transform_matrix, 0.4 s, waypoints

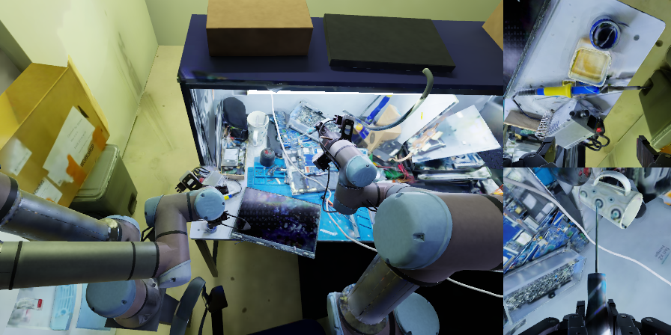R 585 -174 242, 88 23 -42, 18 65 73, 27. L 351 214 122, 53 23 -82, -40 92 0, 87. Camera -85 32 992, 54 3 -84, 8 -100 2
right matrix: -0.446 0.178 0.877 0.585 0.719 0.655 0.232 -0.174 -0.533 0.734 -0.420 0.242; gripper: 0.027
left matrix: -0.749 -0.403 0.526 0.351 -0.331 0.915 0.230 0.214 -0.574 -0.002 -0.819 0.122; gripper: 0.087

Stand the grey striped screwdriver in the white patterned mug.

right matrix: -0.216 -0.325 0.921 0.607 0.308 0.872 0.380 -0.070 -0.927 0.366 -0.089 0.288; gripper: 0.000
left matrix: -0.749 -0.404 0.525 0.351 -0.331 0.915 0.230 0.214 -0.574 -0.002 -0.819 0.122
